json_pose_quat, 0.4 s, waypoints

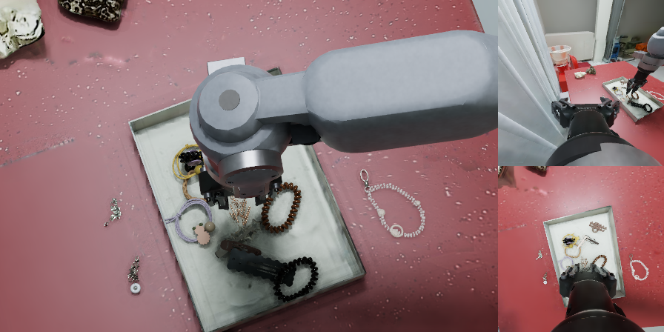R 373 9 39, 1 -1 -100, -12 -99 0, 33. L 300 345 213, 78 -21 -59, -27 -96 -2, 102. Camera 109 69 1021, 30 -8 -95, -26 -97 0
{"right": {"position": [0.373, 0.009, 0.039], "rotation": [0.003, 0.998, -0.058, 0.003], "gripper": 0.033}, "left": {"position": [0.300, 0.345, 0.213], "rotation": [0.054, 0.882, -0.124, 0.452], "gripper": 0.102}}

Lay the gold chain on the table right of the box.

{"right": {"position": [0.372, 0.012, 0.019], "rotation": [0.002, 0.994, -0.111, 0.002], "gripper": 0.034}}
